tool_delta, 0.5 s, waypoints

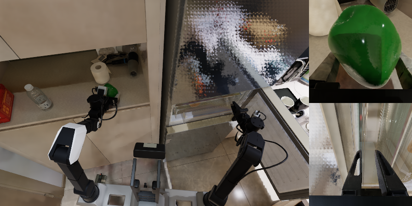R 446 777 523, -20 1 98, 0 100 -1, 21. L -251 739 585, 19 24 95, 98 1 -20, 80. Camera 1048, 0 82 57, 100 1 0

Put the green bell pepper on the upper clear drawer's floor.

R501501439495500500479 L509500496500501500459
